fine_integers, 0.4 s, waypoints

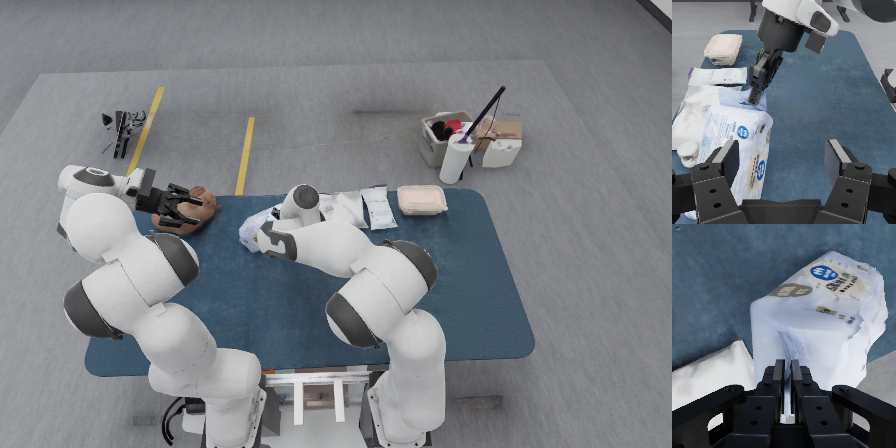R 511 103 216, 37 26 -89, 20 91 35, 4. L 448 353 369, 4 -87 -50, -100 -4 0, 59. Camera -199 -46 1258, 56 -1 -83, -1 -100 1
51133,10316,21633,3753,27388,4565,367,44824,35309,36869,16214,-15543,9356,5895

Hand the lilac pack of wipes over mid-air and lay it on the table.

51657,19106,29753,-2226,27617,1853,0,44838,35303,36858,16184,-15538,9368,5903
